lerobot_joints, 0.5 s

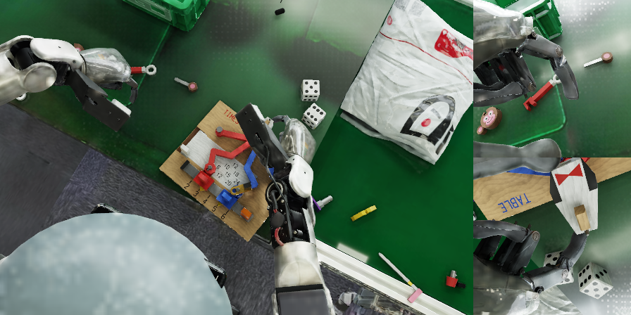R joints -41 15 30 -40 41 1 21, 490 18 88, 6 58 -82, 99 -16 -4, 55, tips 96 89 104, 40 159 136, 15 103 70, -4 109 76, -20 104 68. L joints -45 55 -52 -92 -13 -37 -2, 376 313 165, -26 -17 -95, -89 43 17, 38, tips 96 -103 97, 41 -149 134, 15 -102 70, -3 -112 70, -17 -107 70. Camera 141 -94 1157, 24 13 -96, 47 -88 0
{"right_j1.pos": -40.7, "right_j2.pos": 15.3, "right_j3.pos": 30.3, "right_j4.pos": -39.9, "right_j5.pos": 40.9, "right_j6.pos": 0.8, "right_j7.pos": 20.8, "right_grip.pos": 61, "right_thumb_x.pos": 95.9, "right_thumb_y.pos": 88.7, "right_thumb_z.pos": 104.0, "right_index_x.pos": 39.5, "right_index_y.pos": 159.4, "right_index_z.pos": 136.3, "right_middle_x.pos": 14.8, "right_middle_y.pos": 103.2, "right_middle_z.pos": 69.6, "right_ring_x.pos": -3.6, "right_ring_y.pos": 108.7, "right_ring_z.pos": 76.2, "right_little_x.pos": -19.6, "right_little_y.pos": 104.4, "right_little_z.pos": 68.1, "left_j1.pos": -44.6, "left_j2.pos": 55.5, "left_j3.pos": -52.5, "left_j4.pos": -92.4, "left_j5.pos": -13.1, "left_j6.pos": -36.8, "left_j7.pos": -2.4, "left_grip.pos": 43, "left_thumb_x.pos": 95.8, "left_thumb_y.pos": -102.6, "left_thumb_z.pos": 96.6, "left_index_x.pos": 40.9, "left_index_y.pos": -149.3, "left_index_z.pos": 134.5, "left_middle_x.pos": 15.2, "left_middle_y.pos": -101.6, "left_middle_z.pos": 70.0, "left_ring_x.pos": -2.6, "left_ring_y.pos": -112.0, "left_ring_z.pos": 70.2, "left_little_x.pos": -17.0, "left_little_y.pos": -107.0, "left_little_z.pos": 70.0}

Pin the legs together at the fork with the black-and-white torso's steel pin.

{"right_j1.pos": -41.5, "right_j2.pos": 14.6, "right_j3.pos": 33.9, "right_j4.pos": -38.0, "right_j5.pos": 37.1, "right_j6.pos": -1.6, "right_j7.pos": 20.5, "right_grip.pos": 10, "right_thumb_x.pos": 95.9, "right_thumb_y.pos": 88.6, "right_thumb_z.pos": 104.0, "right_index_x.pos": 39.5, "right_index_y.pos": 159.4, "right_index_z.pos": 136.3, "right_middle_x.pos": 14.8, "right_middle_y.pos": 103.2, "right_middle_z.pos": 69.7, "right_ring_x.pos": -3.6, "right_ring_y.pos": 108.7, "right_ring_z.pos": 76.2, "right_little_x.pos": -19.6, "right_little_y.pos": 104.4, "right_little_z.pos": 68.1, "left_j1.pos": -44.6, "left_j2.pos": 55.5, "left_j3.pos": -52.5, "left_j4.pos": -92.4, "left_j5.pos": -13.1, "left_j6.pos": -36.8, "left_j7.pos": -2.4, "left_grip.pos": 48, "left_thumb_x.pos": 95.5, "left_thumb_y.pos": -103.1, "left_thumb_z.pos": 96.6, "left_index_x.pos": 40.9, "left_index_y.pos": -149.2, "left_index_z.pos": 134.5, "left_middle_x.pos": 15.2, "left_middle_y.pos": -101.6, "left_middle_z.pos": 70.1, "left_ring_x.pos": -2.6, "left_ring_y.pos": -112.0, "left_ring_z.pos": 70.2, "left_little_x.pos": -17.0, "left_little_y.pos": -107.0, "left_little_z.pos": 70.0}
